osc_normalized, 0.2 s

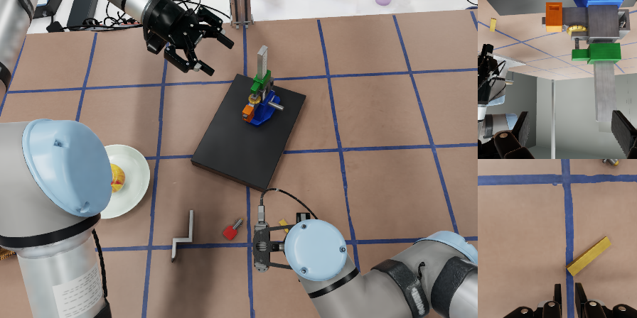R 295 -119 63, 17 -7 -98, 98 -4 18, 17. L 660 37 249, -47 -80 -39, 86 -51 0, 80. Camera 171 -20 808, 41 4 -91, -2 -100 -5

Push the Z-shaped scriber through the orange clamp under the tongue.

[0.010, -0.014, 0.003, 0.204, -0.041, -0.376, 0.62, 0.000, 0.000, 0.000, 0.000, 0.000, 0.000, -0.81]
